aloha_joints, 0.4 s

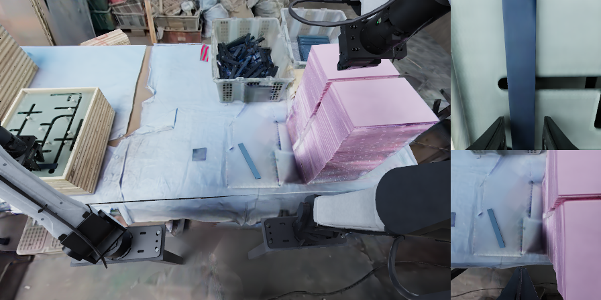R joints -13 77 97 -84 -6 -12, 275 -276 499, 44 0 -90, 0 -100 0, 0. L joints 50 130 86 -44 -2 -39, 261 552 152, -1 4 -100, 100 -2 -1, 29. Camera -74 0 768, 50 -7 -86, -7 -100 4
[0.876, 2.275, 1.502, -0.773, -0.031, -0.676, 0.30, -0.226, 1.352, 1.693, -1.463, -0.102, -0.201, 0.00]

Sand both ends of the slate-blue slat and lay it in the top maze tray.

[0.859, 2.216, 1.475, -0.806, -0.030, -0.677, 0.30, -0.226, 1.352, 1.693, -1.463, -0.102, -0.201, 0.00]
